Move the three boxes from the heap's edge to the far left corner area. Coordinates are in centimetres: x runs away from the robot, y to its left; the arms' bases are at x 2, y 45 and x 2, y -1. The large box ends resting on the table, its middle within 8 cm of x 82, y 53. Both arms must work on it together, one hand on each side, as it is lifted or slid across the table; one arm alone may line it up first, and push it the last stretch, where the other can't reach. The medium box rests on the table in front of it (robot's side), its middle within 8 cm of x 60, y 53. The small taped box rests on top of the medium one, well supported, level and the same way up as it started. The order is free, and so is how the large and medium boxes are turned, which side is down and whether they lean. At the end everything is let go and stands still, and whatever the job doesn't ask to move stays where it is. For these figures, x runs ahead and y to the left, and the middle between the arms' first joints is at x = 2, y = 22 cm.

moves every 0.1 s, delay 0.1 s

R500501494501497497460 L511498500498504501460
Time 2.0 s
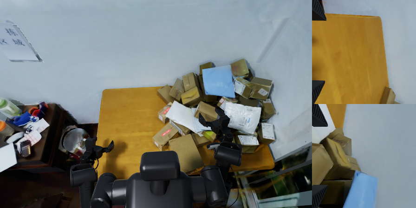C557 R576753397470528591595501531108e575780272 L409790362516560578598502479108e414774235

R499503489502493493460 L522495499496508502460
R501506484502491490460 L533491500495511503460
R501508482502490489463 L537491500495512504460
R502508486501493492479e524488472 L529492501497510503460
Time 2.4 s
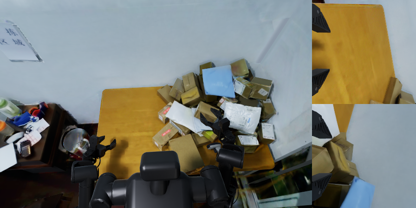C557 R575753393463527589591489541067e580778266 L418789361522566572595503468068e407773240

R502508486501493492489e524485472 L528493501496510502460
R502508483502491489500 L533492500495512503460
R501509484501492491500 L530490501496511503465
R502509485501493491500 L531492500496511503477
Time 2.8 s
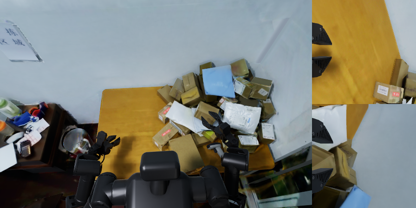C557 R574755387456530585583477551052e588773255 L430787360529572563589504454017e398771251

R501508483502491490500 L535491500495512503491
R501508485501492491500e514486482 L528492501496509504500e455464541
R502509486501493491500e513486483 L526490501495509505500e454456548
R501508484502492490500 L534487498494511505500e459454557
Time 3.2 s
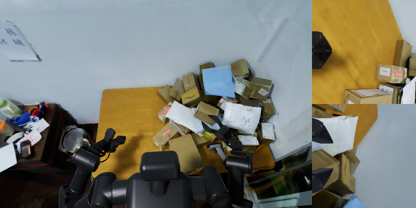C557 R574757381450533580572465560052e592769248 L442785359536576555581504442000e388764264

R501509485502492491500 L538487496494513504500e468457560
R501509486502492491500 L538488494494513505500e477459557
R501509485502491491500 L534491495495511505500e486464550
R502509484501492491500 L532494495496510503500
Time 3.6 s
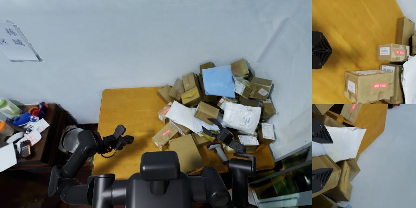C557 R573759374445537575559453566052e594765243 L457781357540581543570503429000e378751283

R502509485501492491500 L532496492497510502500
R501509485502491491500 L534496490498510502500e503482533
R501509485502492491500 L533496489498509502500e504480532
R501510485502492491500 L531497488498508502500
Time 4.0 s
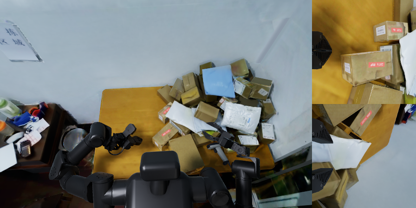C557 R573763368441543569543445571052e597762240 L471780352543584533560501420000e379744298

R501510485502491490500 L533498486499508501500
R502510485502492491500 L532498485499508501500
R501510485502492491500 L531499483499507500500e509488522
R501511484502491491500 L531499483500506500500e508487520
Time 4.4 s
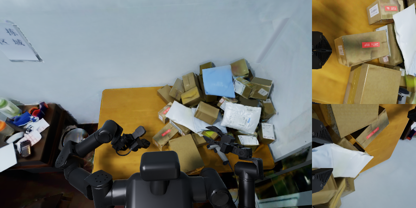C557 R572767361439549562524437574052e598759238 L486778346546585526550500413000e385741310

R500511485502491491500 L529500480500507501500
R501512485502492491500 L530500480500507500500
R501512485502492490500 L530500480500506499500
R501512485502492490500 L530500479500506499500
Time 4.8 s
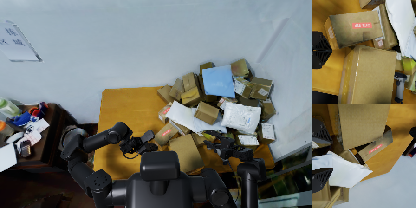C557 R572770356438555556508433573052e600757237 L496778339547585522543500410000e390739317

R500511486502491491500 L528499480501506500500e518497519
R501510487502492493500 L524499483501505500500e516495517
R501509490501494494500 L519500486500504500500
R501508492501496495500 L516501489500504500500
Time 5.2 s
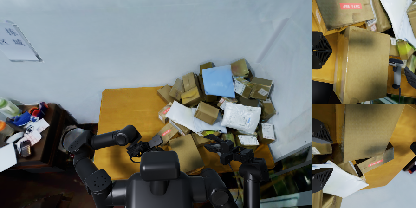C557 R572775350438560551491430571052e601756237 L507778331549585520536500407000e397739323

R500504494501497497500 L510500494
R501504495500498497500 L508500495
R501504495500498497500 L508500495500501500500
R500503496500498497500 L508500494
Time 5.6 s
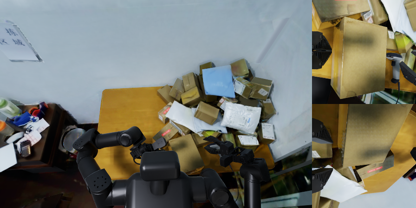C557 R572777348439563549484430570052e602755236 L512778328550585518533500406000e402739326

R500503496500498498500 L506500496500501500500
R500503496501498498500 L505500497
R501503497501498498500 L505500497500501500500
R501503497 L506500497
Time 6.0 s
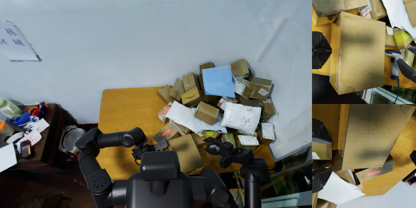C557 R571777346440564548481430569052e602755236 L514778326550585517532500405000e404740327

R501503497500499498500 L505500497500501500500
R501502498 L503500499
hold
hold
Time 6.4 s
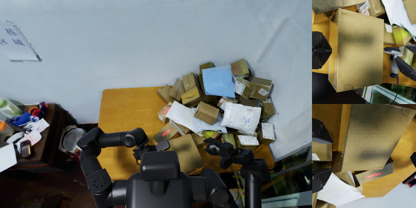C557 R572778346440565548479430568052e602755236 L515778326551585517531500405000e405740328

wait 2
R497511499 L501511500
R494523498 L502523501
R491530497 L503532498
R490533498 L504535498
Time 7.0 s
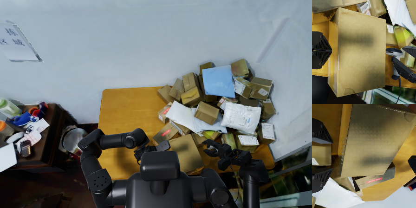C557 R570785345441566547477431568052e600756236 L516784327551584518531502405000e406744326

R491526499 L503528496
R489523498 L506525497
R487525497 L510527501
R485516496 L509518500
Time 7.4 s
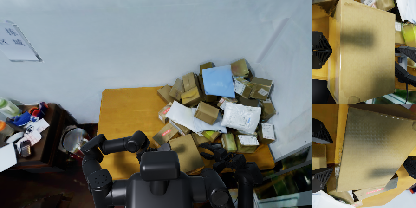C557 R567796344441566547477431568052e595760235 L519795328551584518531501405000e407751322

R485504497 L508506499e505498504
R486498497 L508501501e504494507
R484498496e498494491 L507500502
R486494496e504491492 L506495502
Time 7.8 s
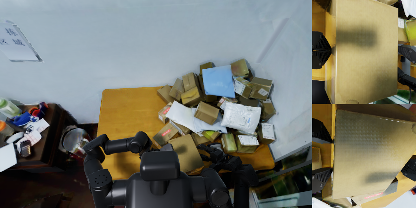C557 R563799343442566548478431569052e591761233 L521799328550585517530501405000e409752323

R487490496 L505491501
R488474497501498503500 L505474502
R489458498501498503500 L506459504
R490447499502498502500e515484495 L507447507502499497500
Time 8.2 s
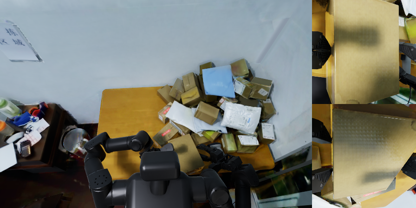C557 R563794342443567548479432570052e593758231 L521794326549586515530499405000e411749326

R489442499502497501500e517484497 L507442507502499497500
R489445498502497501500 L507443507502499498500
R489449498502497502500 L506448508503499498500
R489458498502497502500 L506458509503498498500
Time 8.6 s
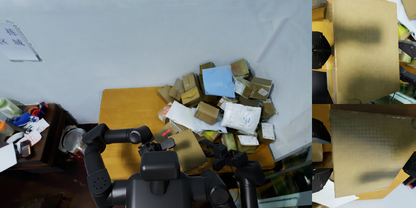C557 R563774342443567548480432571052e599752230 L521774326549586514529499404000e412736333

R489466498502497501500 L505467508502498498500
R488479497502497502500 L505480507501498498500
R488489497502497502500 L505490507501498498500
R488493497502497502500 L505494506501498498500
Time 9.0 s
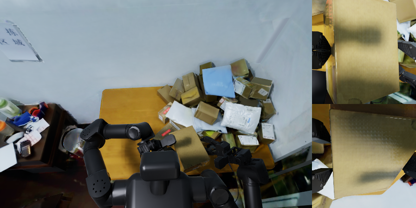C557 R563765343443567548479432570052e602750231 L521765327549586515529500404000e413727336

R488493497502497502500 L505494505501498498500
R488493497502497502500 L505495505501498498500
R488493497501497502500 L505495505
R488493497501497502500 L505495504
R488494497502497503500 L505495504
R488494496502497503500 L505495504
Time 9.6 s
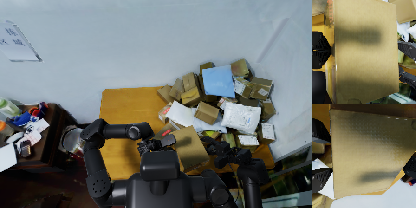C557 R563765343444567548479432570052e602750231 L521764327549586515529500404000e413727336

R488494497501497503500 L505495504
R487494497501497502500 L505495504
R487494497501497502500 L505495504
R487494497502496502500 L504495504
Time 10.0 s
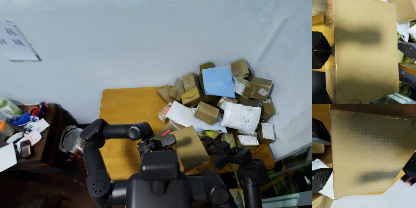C557 R563765343444567549480432570052e602750231 L521764327549586515529500404000e413727336

R487494496502496503500 L504495504
R488494496501497503500 L505495504
R488494497501497503500 L505495505
R487493497501497503500 L504495505
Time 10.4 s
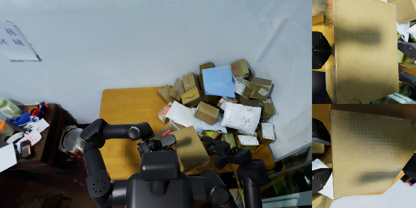C557 R563765343444567548479432570052e602751231 L521764327550585515529500404000e412727336

R474493501501496503500 L491495508501496498500
R460494505501496503500 L478495512501495497500
R452493507502496502500 L472496513501494497500
R451493507502495502500 L470496513501494498500
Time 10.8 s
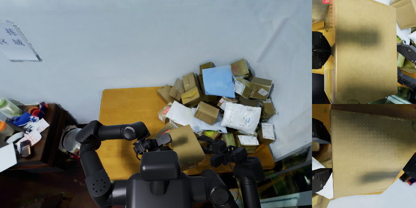C557 R557765345444567548480432571052e603751234 L515764329550585518533501406000e406728333

R451493506502495503500 L470496512501494498500
R451493505501495503500 L470496512501494497500
R451493505501495503500 L470496511501495497500
R451492504502495502500 L469496511501495498500
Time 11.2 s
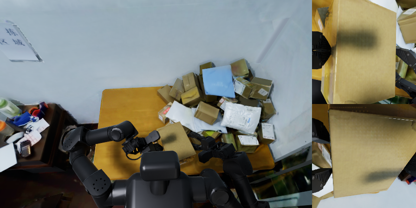C557 R542765351443567548479432570052e607753242 L501764334550584522540501408000e393729324

R464493500501495502500 L482496508501496498500
R464493499501495503500 L482497509501496498500
R457494502501495503500e507506536 L475497510501495497500
R451493503501494502500e507507547 L469496511501494498500
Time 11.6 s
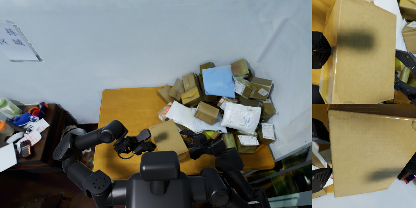C557 R531765355442566548479432570052e612753253 L490764337549583526544501410000e383729314

R464493499501495502500 L482496507501496498500
R465493500501495502500 L483496509501497498500
R459494503501496503500 L476497511501496497500e481490469
R453493505502495502500 L471496514501495497500e478485462
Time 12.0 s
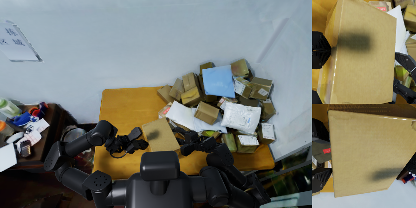C557 R520765359442566547478432570052e614755268 L479764341548583529549502413000e376728304

R466494500501495502500 L484495508501496498500
R468494502501495502500 L486495510501496497500
R463496506500496502500e474519536 L481495513501496496500
R457495509500496502500e466522539 L475495516501495497500
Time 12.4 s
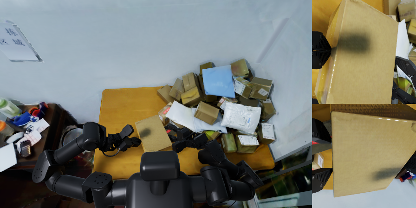C557 R509765364441566547477431569052e611758284 L468765346547582532554502416000e369723292

R468495504500496502500 L486496510501497497500
R469495506500496502500 L488496512501498497500
R465497511500496502500 L484496516501497497500
R460496514501496503500 L479496519501496497500
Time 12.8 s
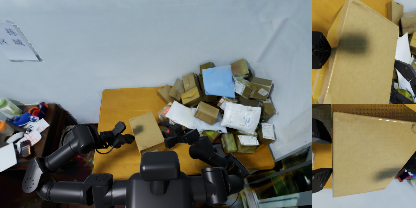C557 R499765370440566545476431569052e601763296 L458765352545582536559503419000e366717281

R471496506501496502500 L489496512501498496500e497481484
R472496507500496502500 L490497513501498496500e499487489
R468497513500496501500 L486497519501497497500
R463497517501496501500 L482497523502496497500
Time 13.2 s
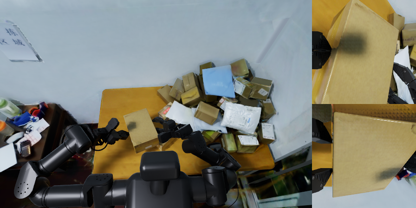C557 R489766377439566545476431568052e593765305 L449766359544581539563502423000e364710275

R473496509501497502500 L491496515501498497500
R474496510500497502500 L492498516501498497500
R470497517500496502500 L489498522501497497500
R467497521501496502500 L485498526501496497500
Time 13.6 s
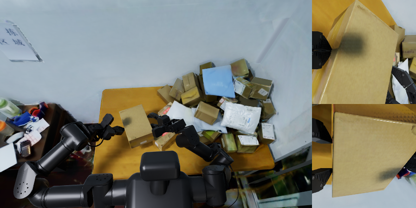C557 R481766385438565544476431568052e585765312 L440766367543580542568503426000e364709274

R475497511501497501500 L494498516501498497500
R475499511500497501500 L494500516501498497500
R472501517500497501500 L490503522501498497500
R469502521501497502500 L487504527501497497500
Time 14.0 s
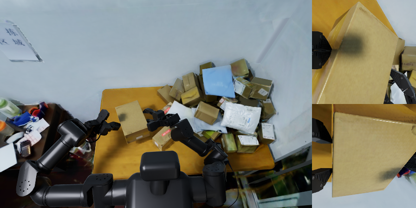C557 R474768394438565543475431568052e577764318 L433767375541579545572503430000e365712277

R476500511501497502500 L494501517501498497500
R477504510500497501500 L495504516501499497500
R473507516500497501500 L492509522502498497500
R471510520500497501500 L489512525501497497500e505524512
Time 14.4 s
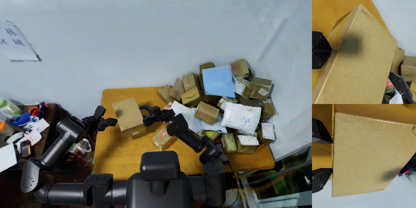C557 R467771403438565543475431568052e571762323 L427770384540578548575502434000e365717280

R477504511500497501500 L496507516501499497500e504519509
R479507510501497502500e491490511 L497509515501498497500
R476512514501497502500e489489513 L494513521501498497500
R476518517 L494518523501498497500
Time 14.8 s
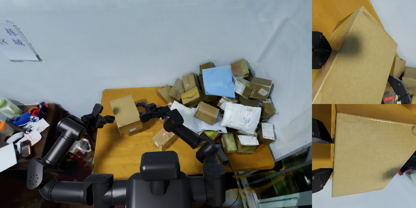C557 R461778413437565542475431568052e565759327 L420777393538578550578502438000e367724284

R480508509 L498510516501499498500
R481510508 L499511515501499497500
R478515513501497502500 L496516519502498497500
R476521515e482485513 L495522521501498497500
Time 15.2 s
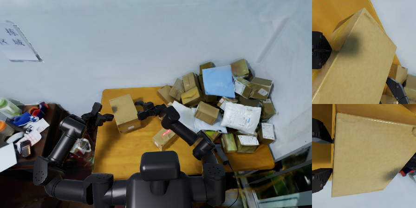C557 R457784419437565543474431567052e561756330 L417784400537577552581502441000e369730287

R481511508e489486512 L500514513
R483508507 L501511513
R481508509 L499510516502500499500
R482510507 L500512514
